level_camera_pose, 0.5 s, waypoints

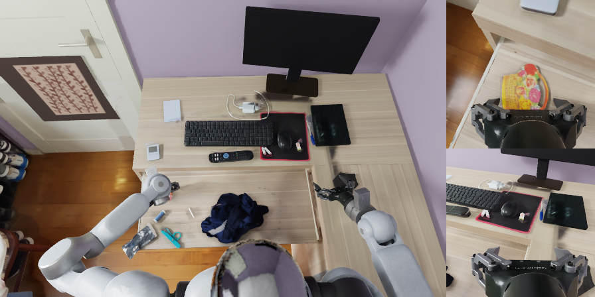R 376 1126 443, -23 60 77, 96 0 28, 102. L -276 1309 455, -12 95 28, 92 0 40, 102. Camera 1314, -1 89 46, 100 1 0
R594781361477560577596500528102 L431827364488595528592500540102

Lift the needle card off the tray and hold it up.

L430829365488595528592500540102
